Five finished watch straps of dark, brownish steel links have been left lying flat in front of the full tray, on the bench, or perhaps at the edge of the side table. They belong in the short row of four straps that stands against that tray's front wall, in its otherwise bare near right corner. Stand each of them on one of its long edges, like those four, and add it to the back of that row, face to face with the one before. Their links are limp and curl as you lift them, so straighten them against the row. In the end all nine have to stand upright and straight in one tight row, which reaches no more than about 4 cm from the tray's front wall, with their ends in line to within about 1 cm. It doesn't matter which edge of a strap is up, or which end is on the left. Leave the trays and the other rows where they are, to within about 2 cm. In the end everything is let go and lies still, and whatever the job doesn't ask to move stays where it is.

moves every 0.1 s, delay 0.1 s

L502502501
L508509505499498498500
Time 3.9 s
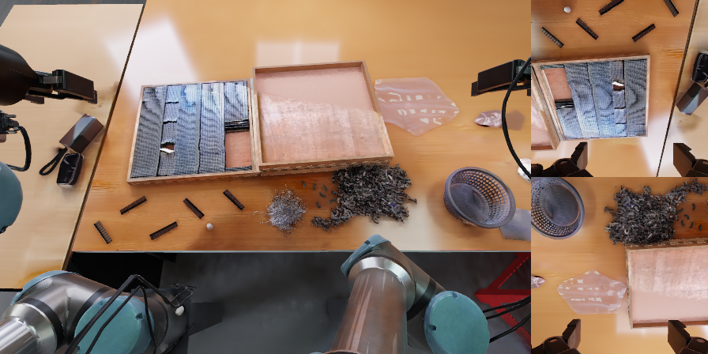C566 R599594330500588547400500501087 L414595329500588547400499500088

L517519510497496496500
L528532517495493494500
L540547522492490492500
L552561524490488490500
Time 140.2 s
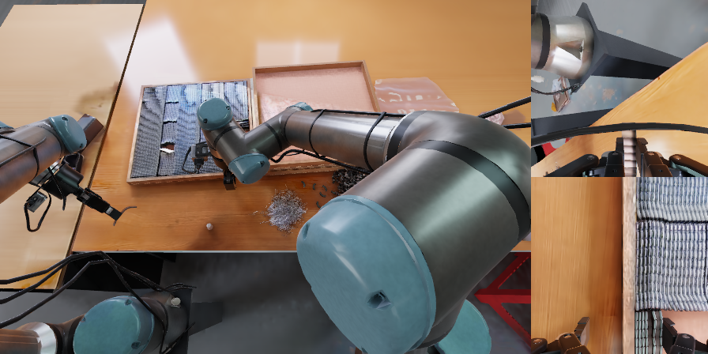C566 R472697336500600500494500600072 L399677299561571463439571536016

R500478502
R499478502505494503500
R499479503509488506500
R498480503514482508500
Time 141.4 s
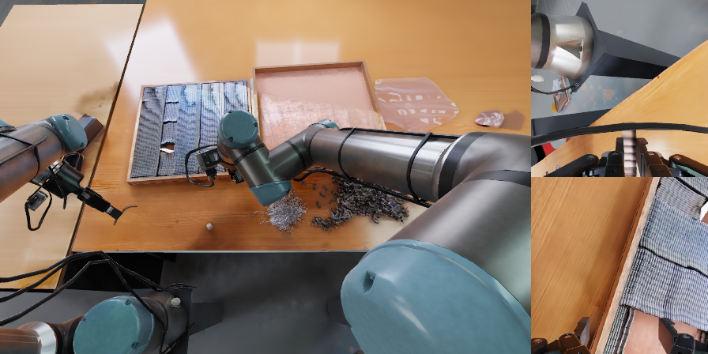C566 R470684339478595524461469587072 L399677300561571463440571536016

R498486502514483508490
R498487501513484507490
R498488501512485507500
R499488501511485507500
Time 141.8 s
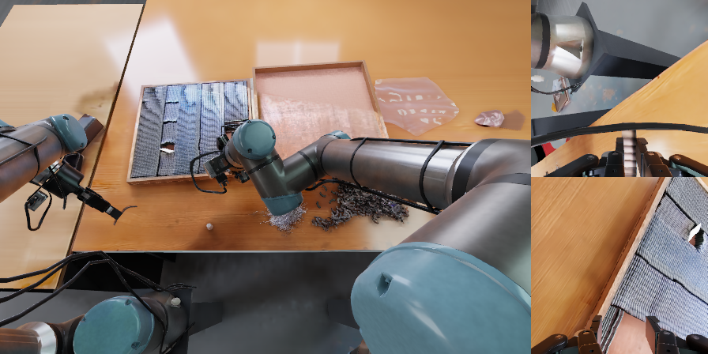C566 R470680340467589531451456576048 L399677299561571463439571536016

R499488501511485507500
R499489501510486506500
R499490501510488506500
R499490501509489505500
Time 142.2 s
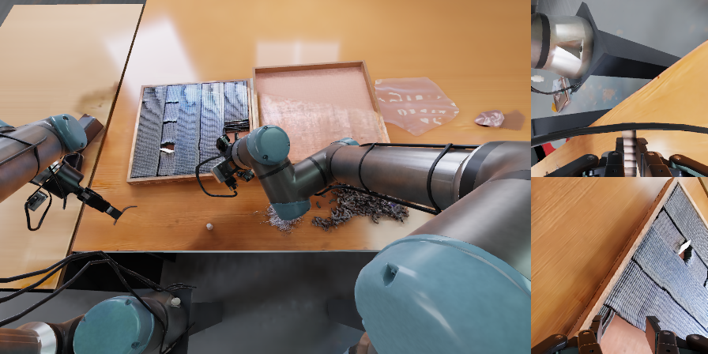C566 R469678340459584534445447565048 L399677299561571463440571536016

R499491501508490505500
R499492500508491504500
R499493500507491504500
R499494500506492503500
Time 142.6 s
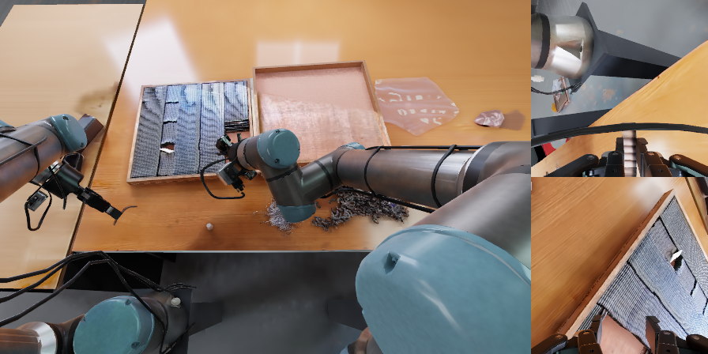C566 R469676340452580536443441556048 L399677299561571463440571536016

R499495500506493503500
R500496500505494502500
R500496500505494502500
R500496500504494502500
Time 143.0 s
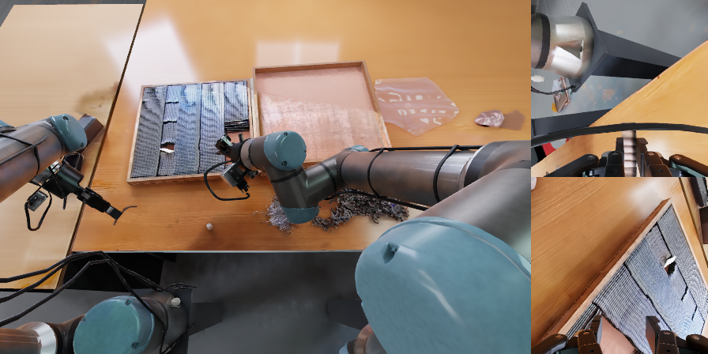C566 R469674341448577537441436550048 L399677299561570463440571536016

R500496500504494503500
R499496500504494503500
R499496500504494503500
R499496499505494503500
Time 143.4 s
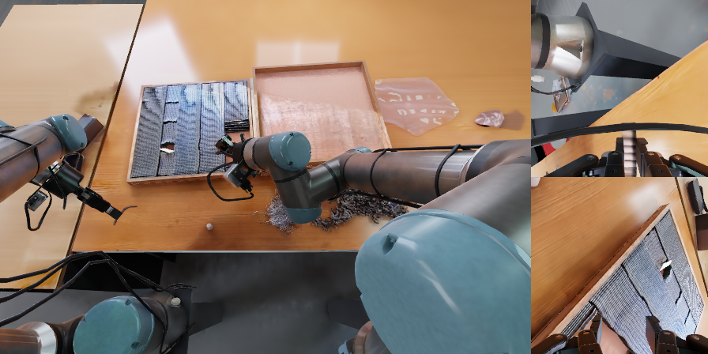C566 R469673341444575537440434545048 L399677299561570463440571536016

R499496499505494503500
R500496499505494503500
R500497500504495502500
R500498500503497501500
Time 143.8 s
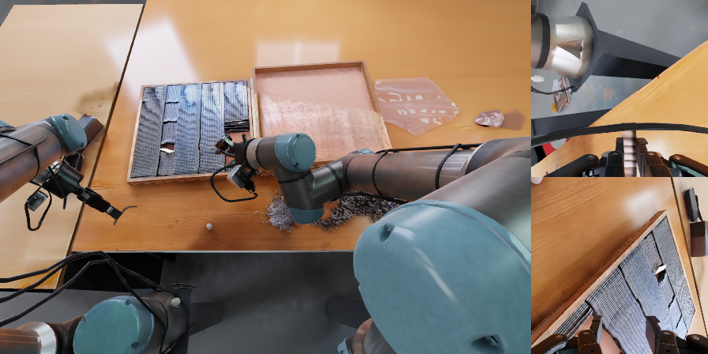C566 R468672341441572537440430539048 L399677299561571463440571536016

hold
hold
hold
L506501508
